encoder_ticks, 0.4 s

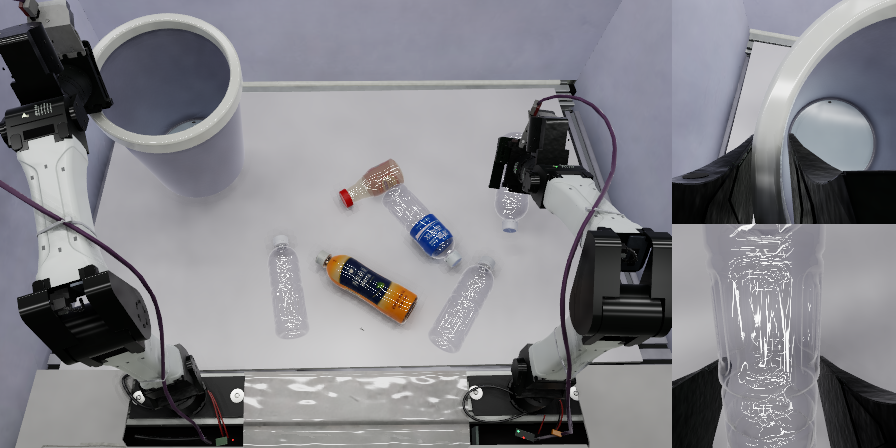R joints -3 91 59 -12 3 6, 414 -330 99, 70 -11 -71, -16 -99 -2, 65. L joints 18 89 99 -35 7 2, 433 436 346, 89 18 -42, 20 -98 2, 22. Camera -169 41 945, 49 -1 -87, -1 -100 0
2016,3088,2721,1906,2083,2121,65,2256,3062,3171,1651,2127,2076,22

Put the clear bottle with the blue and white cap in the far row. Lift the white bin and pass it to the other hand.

2069,3088,2742,1890,2091,2160,24,2255,3064,3168,1703,2148,2052,0
